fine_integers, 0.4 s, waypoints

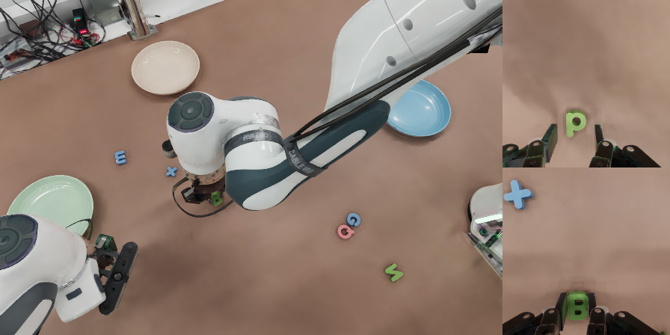R 362 51 26, 0 0 -100, 1 -100 0, 24. L 309 337 31, 2 1 -100, -74 67 0, 41. Camera 89 106 759, 37 -21 -91, -48 -88 1
36248,5133,2641,31392,176,-38,2400,30900,33717,3126,-12723,28505,108,4057

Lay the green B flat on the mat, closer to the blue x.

36517,5310,1934,31413,185,19,48,30465,33201,1781,-12849,28723,83,4096
